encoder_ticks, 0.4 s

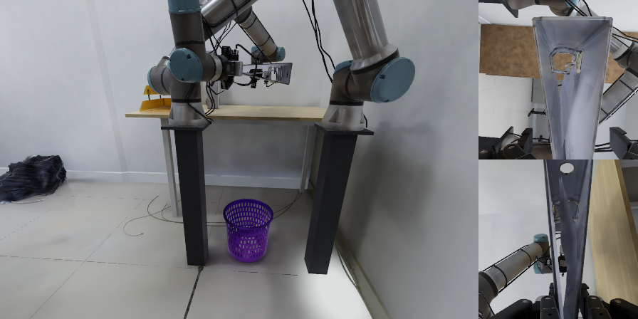R joints 192 -57 92 -30 -150 99, 14 116 207, 95 -31 5, 7 6 -100, 27. L joints 53 -50 76 -28 -124 -96, 316 43 211, -100 5 -3, -3 -9 100, 87. Camera -804 40 149, 94 6 -35, 7 -100 1
4227,1400,3098,1709,341,3176,27,2647,1482,2908,1733,635,957,87

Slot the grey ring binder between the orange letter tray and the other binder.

4227,1400,3098,1709,341,3176,0,2635,1454,2959,1708,623,958,88
